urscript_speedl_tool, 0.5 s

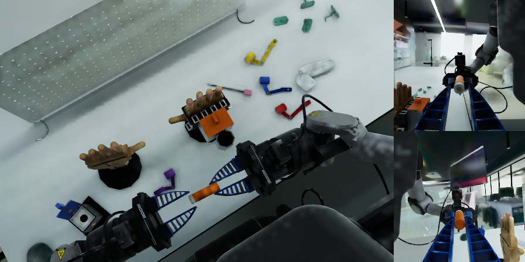R 41 769 39, -85 -34 -41, -45 6 89, 18. L -19 767 7, 85 -29 45, 45 -7 -89, 29. Camera 1055, 0 98 20, 100 0 0

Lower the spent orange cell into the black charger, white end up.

speedl(in_tool([0.000, 0.000, 0.000, 0.00, 0.00, 0.00]), a=5) # right
rq_move(243) # right
speedl(in_tool([-0.003, 0.000, 0.007, 0.00, 0.01, 0.00]), a=5) # left
rq_move(201) # left
